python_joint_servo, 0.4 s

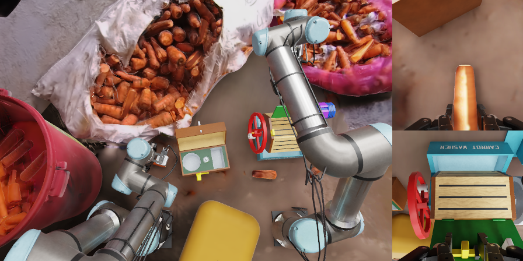R joints -75 -124 -60 -138 99 -172, 491 -253 259, -78 -5 -62, 6 -100 1, 39. L joints 65 -99 151 -141 -90 -96, 305 298 16, 0 0 -100, -95 32 0, 36. Camera 136 112 1256, 24 -1 -97, -2 -100 1
right.servo_j([-1.302, -2.157, -1.040, -2.408, 1.735, -3.005])
right.gripper.move(0.039)
left.servo_j([1.127, -1.734, 2.633, -2.466, -1.571, -1.683])
left.gripper.move(0.036)

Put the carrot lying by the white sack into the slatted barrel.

right.servo_j([-1.315, -2.263, -0.769, -2.565, 1.727, -2.999])
right.gripper.move(0.050)
left.servo_j([1.129, -1.742, 2.629, -2.455, -1.572, -1.681])
left.gripper.move(0.000)
